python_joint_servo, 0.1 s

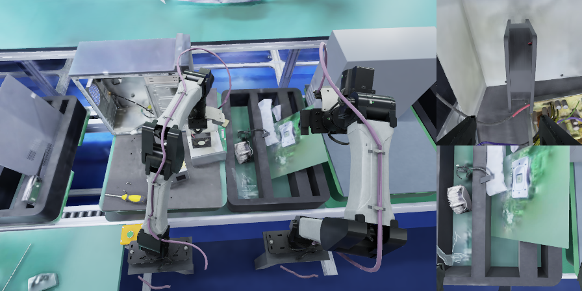R joints -13 75 91 -79 -7 -10, 277 -275 422, 48 1 -88, -2 -100 -3, 90. L joints -21 131 124 -82 -4 69, 422 87 241, 3 7 -100, -100 -1 -3, 42. Camera -111 38 1001, 50 -3 -86, -6 -100 0
right.servo_j([-0.230, 1.303, 1.590, -1.375, -0.122, -0.178])
right.gripper.move(0.090)
left.servo_j([-0.358, 2.286, 2.158, -1.436, -0.076, 1.205])
left.gripper.move(0.042)

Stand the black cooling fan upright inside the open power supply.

left.servo_j([-0.359, 2.306, 2.180, -1.487, -0.078, 1.213])
